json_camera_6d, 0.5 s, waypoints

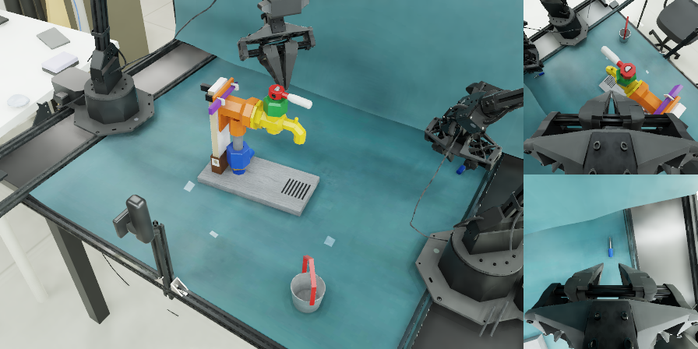R 443 -36 1105, 34 37 86, 73 48 -49, 32. L 44 -185 1006, 20 98 8, -96 21 -21, 0. Camera 796, 0 -73 -69
{"right": {"position": [0.443, -0.036, 1.105], "rotation": [0.598, -0.794, 0.108, 0.726, 0.480, -0.492], "gripper": 0.032}, "left": {"position": [0.044, -0.185, 1.006], "rotation": [0.217, 0.035, -0.976, -0.956, 0.208, -0.205], "gripper": 0.000}}

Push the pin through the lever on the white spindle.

{"right": {"position": [0.447, -0.031, 1.117], "rotation": [0.598, -0.795, 0.106, 0.722, 0.477, -0.500], "gripper": 0.034}, "left": {"position": [0.044, -0.184, 1.006], "rotation": [0.222, 0.031, -0.975, -0.956, 0.206, -0.211], "gripper": 0.000}}
